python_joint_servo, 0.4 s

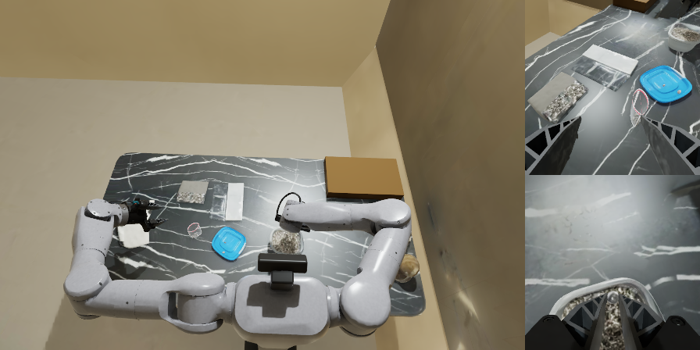R joints -6 -58 -21 -109 155 -15 -72, 376 -68 94, 26 -8 -96, -33 -95 0, 10. L joints 60 -1 -36 -68 -56 -11 -68, 370 448 183, 39 -63 -67, -85 -53 0, 58. Camera -154 38 1305, 54 2 -84, 4 -100 0
right.servo_j([-0.105, -1.015, -0.370, -1.909, 2.704, -0.256, -1.249])
right.gripper.move(0.010)
left.servo_j([1.043, -0.018, -0.621, -1.191, -0.985, -0.196, -1.194])
left.gripper.move(0.058)

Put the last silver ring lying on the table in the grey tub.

right.servo_j([-0.149, -1.099, -0.433, -1.969, 2.675, -0.409, -1.237])
right.gripper.move(0.000)
